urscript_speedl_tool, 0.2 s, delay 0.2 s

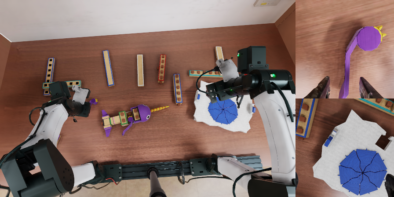R 279 574 234, -4 95 30, 95 -6 31, 96. L -302 742 206, 3 96 27, 99 2 -16, 30. Camera 786, 0 95 32, 100 0 0

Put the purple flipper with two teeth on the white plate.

speedl(in_tool([0.000, 0.000, 0.000, 0.00, 0.00, 0.00]), a=5) # right
rq_move(0) # right
speedl(in_tool([0.003, 0.000, 0.029, 0.00, 0.01, 0.01]), a=5) # left
rq_move(174) # left
